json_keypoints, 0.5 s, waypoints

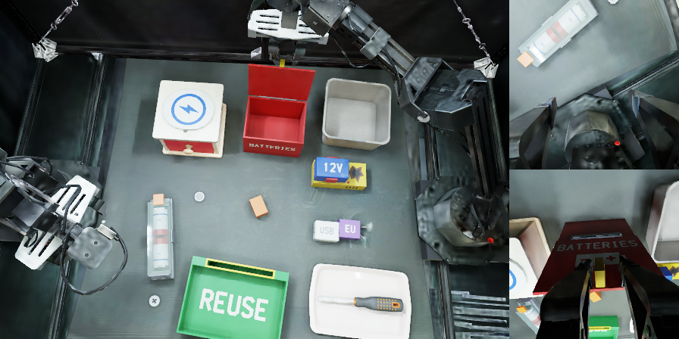R 288 -44 213, -5 -1 -100, -9 -100 1, 25. L -90 305 221, -7 -11 -99, -88 48 1, 72. Camera -182 12 923, 30 0 -95, 4 -100 1
{"right": {"points": [294.4, -42.4, 333.2, 290.4, -21.1, 213.0, 286.5, -66.3, 213.7]}, "left": {"points": [-80.8, 318.0, 340.4, -130.2, 326.7, 222.0, -49.1, 282.9, 220.9]}}

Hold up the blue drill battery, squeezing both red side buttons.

{"right": {"points": [248.5, -76.2, 393.9, 243.7, -48.5, 274.9, 247.7, -95.5, 273.2]}, "left": {"points": [-63.2, 280.5, 331.6, -113.9, 282.8, 213.5, -31.0, 242.4, 213.2]}}
